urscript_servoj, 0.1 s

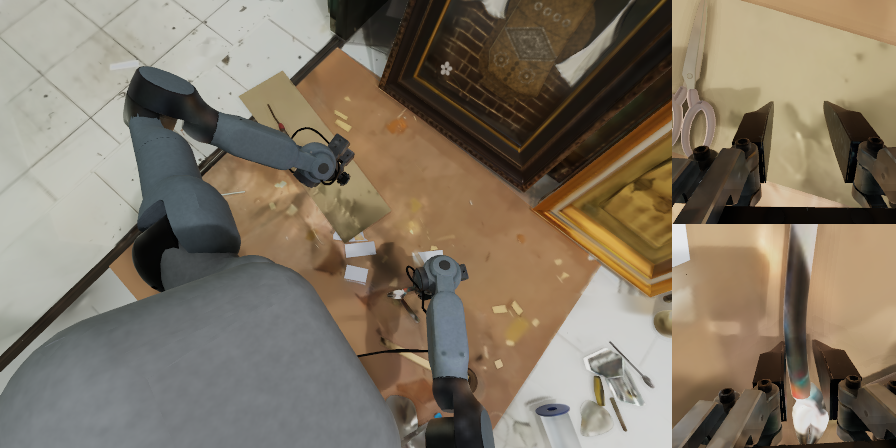R joints -29 77 -40 65 121 -16 70, 395 -26 19, -1 0 -100, -38 -93 1, 19. L joints 45 -20 30 -102 -108 14 -44, 382 394 134, 34 12 -93, 31 -95 0, 33. Camera 108 11 1199, 15 23 -96, 84 -55 0
servoj([-0.5045, 1.3432, -0.6903, 1.1319, 2.1118, -0.2777, 1.2134]) # right
rq_move(206) # right
servoj([0.7821, -0.3468, 0.5313, -1.7777, -1.8875, 0.2500, -0.7681]) # left
rq_move(172) # left

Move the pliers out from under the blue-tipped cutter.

servoj([-0.5036, 1.3512, -0.6952, 1.1166, 2.1065, -0.2842, 1.2025]) # right
rq_move(164) # right
